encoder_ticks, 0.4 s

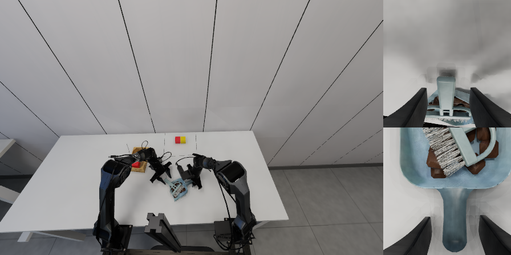R joints 33 115 -61 20 41 -96, 263 -78 29, -9 21 -97, 92 40 0, 51. L joints -19 124 -75 -33 62 -48, 285 81 29, -35 -40 -85, 74 -67 0, 45. Camera -119 -59 967, 67 -3 -74, -4 -100 0
2426,3360,1350,2275,2520,951,51,1828,3462,1191,1668,2751,1499,45

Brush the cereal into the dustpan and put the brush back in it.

2400,3308,1334,2273,2592,942,52,1808,3341,1249,1724,2707,1447,59
